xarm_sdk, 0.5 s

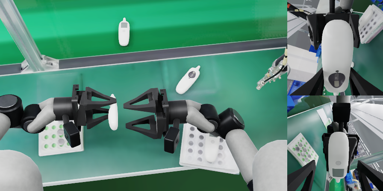R 304 24 172, 2 100 -2, 41 1 91, 62. L 335 66 162, -2 -100 -9, -41 9 -91, 36. Camera 11 20 860, 45 -4 -89, -10 -100 0
right.set_servo_cartesian([303.6, 24.5, 172.5, 91.2, -23.9, 178.1])
right.set_gripper_position(584)
left.set_servo_cartesian([335.2, 65.7, 162.4, -95.8, -24.0, -178.7])
left.set_gripper_position(342)

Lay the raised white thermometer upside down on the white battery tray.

right.set_servo_cartesian([304.2, 38.8, 173.2, 89.1, -23.9, 178.8])
right.set_gripper_position(589)
left.set_servo_cartesian([335.8, 54.0, 159.6, -93.9, -23.7, -179.3])
left.set_gripper_position(228)
